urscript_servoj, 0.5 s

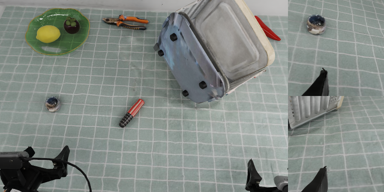R joints -1 1 1 -1 26 3, 170 -300 114, 92 -1 -39, -3 -100 -4, 99. L joints -4 10 -6 0 29 -14, 175 278 129, 87 -10 -48, 1 -98 22, 99. Camera 4 18 759, 48 3 -87, 6 -100 0
servoj([-0.0235, 0.0112, 0.0104, -0.0126, 0.4537, 0.0597]) # right
rq_move(0) # right
servoj([-0.0758, 0.1693, -0.1103, -0.0071, 0.5028, -0.2488]) # left
rq_move(0) # left

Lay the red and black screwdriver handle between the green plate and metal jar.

servoj([-0.1943, 0.7894, -0.6326, 0.0113, 0.7351, -0.1668]) # left
rq_move(38) # left
